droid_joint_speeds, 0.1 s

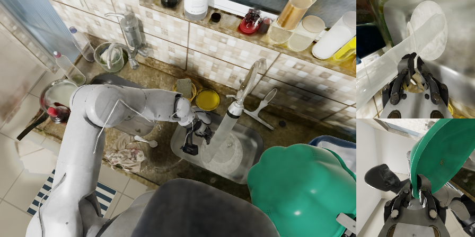R joints 21 24 9 -116 87 6 74, 262 -286 425, 27 96 -2, 24 -9 -97, 6. L joints -26 -76 59 -83 89 15 31, 428 -4 30, -5 -70 -71, 5 71 -70, 2. Camera 175 41 872, 32 14 -94, 41 -91 0

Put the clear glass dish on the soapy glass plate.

[0.00, 0.00, 0.00, 0.00, 0.00, 0.00, 0.00, 1.00, 0.11, -0.08, -0.02, 0.13, 0.00, 0.00, -0.01, 1.00]
